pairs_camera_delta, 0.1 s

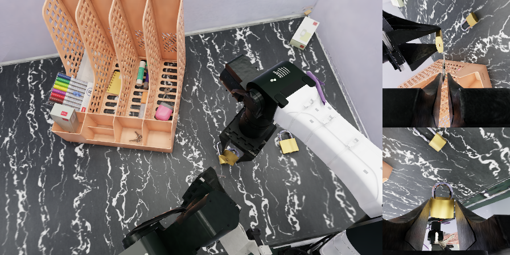R 101 59 619, -5 41 91, 76 60 -23, 37. L 45 102 554, 49 -29 82, -43 74 51, 6. Camera 753, -1 -34 -94

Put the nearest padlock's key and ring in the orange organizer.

R: position x=+10 y=-8 z=+8 rotation rx=+2.5 ry=+1.7 rz=-1.7 grip=-37 | L: position x=-76 y=-10 z=+5 rotation rx=-6.5 ry=-5.8 rz=-4.1 grip=-6
